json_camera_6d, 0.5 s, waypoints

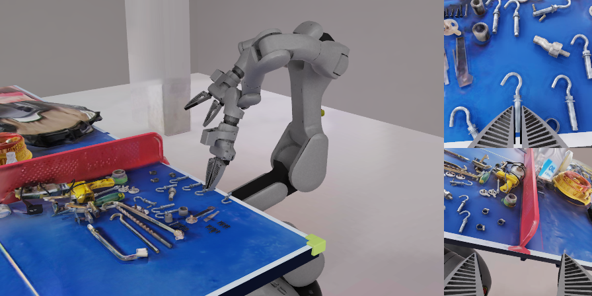R -110 -133 2110, -69 72 -5, -62 -56 54, 119. L -44 140 1839, -30 95 11, -59 -28 76, 8. Camera 795, 0 -94 -34
{"right": {"position": [-0.110, -0.133, 2.110], "rotation": [-0.362, -0.410, -0.837, -0.622, -0.562, 0.545], "gripper": 0.119}, "left": {"position": [-0.044, 0.140, 1.839], "rotation": [-0.753, -0.162, -0.638, -0.586, -0.277, 0.761], "gripper": 0.008}}

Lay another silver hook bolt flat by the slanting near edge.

{"right": {"position": [-0.110, -0.133, 2.110], "rotation": [-0.362, -0.410, -0.837, -0.622, -0.562, 0.545], "gripper": 0.119}, "left": {"position": [-0.045, 0.143, 1.839], "rotation": [-0.745, -0.162, -0.647, -0.597, -0.271, 0.755], "gripper": 0.023}}
